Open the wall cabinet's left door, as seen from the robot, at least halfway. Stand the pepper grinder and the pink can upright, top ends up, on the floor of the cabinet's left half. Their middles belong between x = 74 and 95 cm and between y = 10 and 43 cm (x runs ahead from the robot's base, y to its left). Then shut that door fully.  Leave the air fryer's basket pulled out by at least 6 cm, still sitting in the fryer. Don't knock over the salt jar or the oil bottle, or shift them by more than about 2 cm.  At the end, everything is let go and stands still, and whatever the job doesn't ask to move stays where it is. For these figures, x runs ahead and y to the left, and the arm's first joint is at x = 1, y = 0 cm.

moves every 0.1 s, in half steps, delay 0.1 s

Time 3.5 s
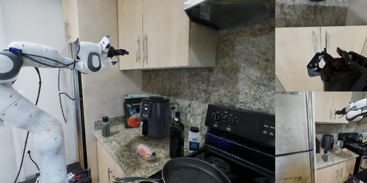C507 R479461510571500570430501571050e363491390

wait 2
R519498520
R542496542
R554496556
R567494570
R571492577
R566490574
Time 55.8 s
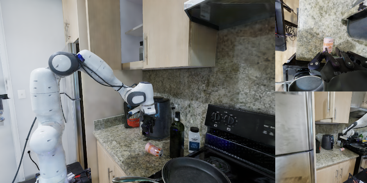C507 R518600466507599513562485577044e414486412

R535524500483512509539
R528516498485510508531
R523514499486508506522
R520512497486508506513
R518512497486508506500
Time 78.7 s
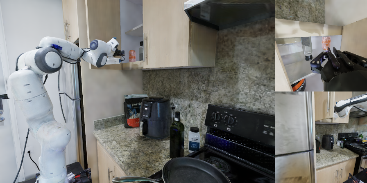C507 R468457553543507590410501543013e389484403

R439544411497516503492
R453538428497512503500
R449540425495514503500
R448542420497516503500
R444546415496518505500
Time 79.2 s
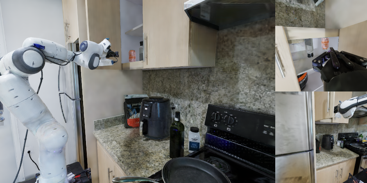C507 R458461542548507588412501548000e376486395

R454542430494514505500
R453544426494514505500
R452546421494516505500
R446548413494518505500
R458544431496516505500
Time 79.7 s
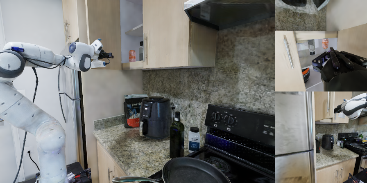C507 R449464532553508584415501553000e361492388

R453544428496516505500
R451548427496518505500
R444550421496520505500
R459542436498518506500
R452544436499518504500
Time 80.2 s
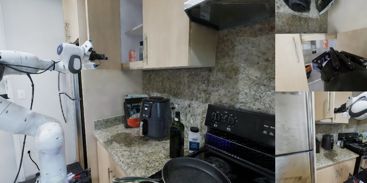C507 R439468521558508581419502558000e346503382

R445546438499520504500
R435550437499520504500
R453542449501518504500
R448542451501518504500
R445544454501520504500
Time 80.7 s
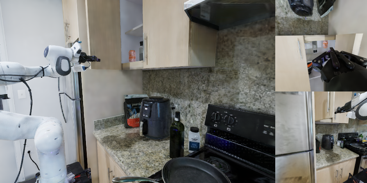C507 R427472514563508577423502563000e333518378

R440544457501520502500
R451538463503518503500
R458536467504518501500
R469534472503518503500
R474532476501516502500
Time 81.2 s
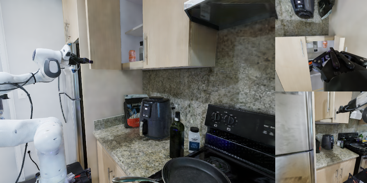C507 R415475509568507573426502568000e325532377

R479530479501514502500
R484528483501514502500
R490528485501512504500
R494526486501512504500e486538504
R496524486501512504500
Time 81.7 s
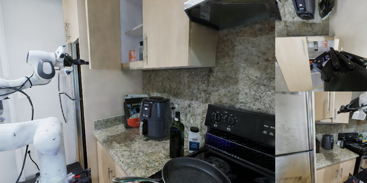C507 R408477507570506571429502570000e321541377

R495524488501512502500
R493526489501510504500
R497524491501510504500e495522496
R502522492499508504500e497516497
R506522493499506504500
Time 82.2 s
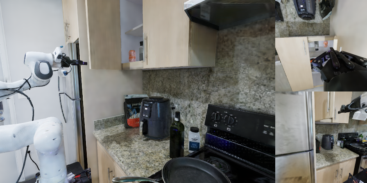C507 R406478506572505569431502572000e320544376

R506522495498504506500
R506522495498504506500
R506522495498504506500
R505520497
R503514497
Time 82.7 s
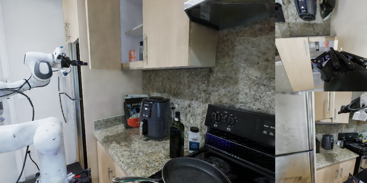C507 R406479506573507568432501573000e320544376

R501510498
R501504498
hold
hold
hold
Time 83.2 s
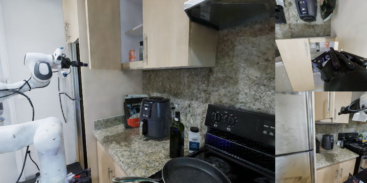C507 R407481505574507567433500574000e320545376

hold
R477500520500508500500
R455500539500516500500
R436496556500522500500
R447488551501522498500e478510568
R473482565501524498500e481488584
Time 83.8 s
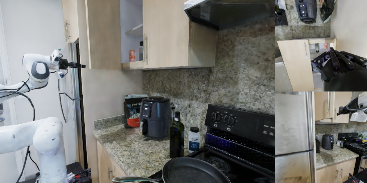C507 R400483509577509564436500577000e319547380

R493482579500522500500
R504484585499518504500
R533484585496514505500
R560482580496508505500
R568484568496504505500e517422563
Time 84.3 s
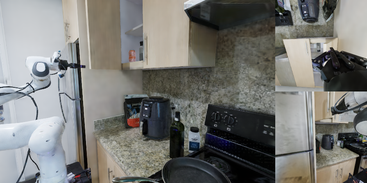C507 R399483520584508553447501585000e316547393

R577484542498498506500e521422533
R582486518498494506500
R588488499498490506500
R571490492499492504500
R577494485497492503500
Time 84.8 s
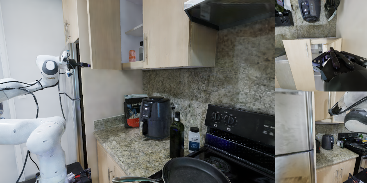C507 R412481523586510551449500586000e317539399

R578496481495490503500
R588496478496488501500
R569496485496490501500
R577498485495490503500
R583496489496490501500
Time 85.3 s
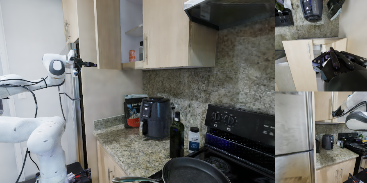C507 R425481518584511552447499585000e320533397

R591494487496488501500
R575496493496490501500
R581496495496490501500
R585496500496488501500
R594494499496488501500
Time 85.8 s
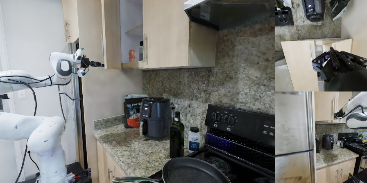C507 R439482515583512554445499584000e324525397

R577494502496490501500
R584494506498490501500
R589494510498490501500
R599494510498488499500
R581492509498490499500
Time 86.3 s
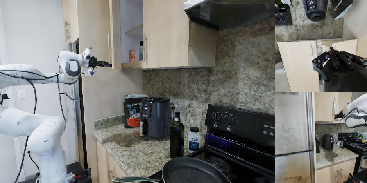C507 R452482514581514557443500582000e331514397

R588492513498490499500
R591492516498490499500
R598488521498490499500
R580486519498492499500
R586484525498490499500
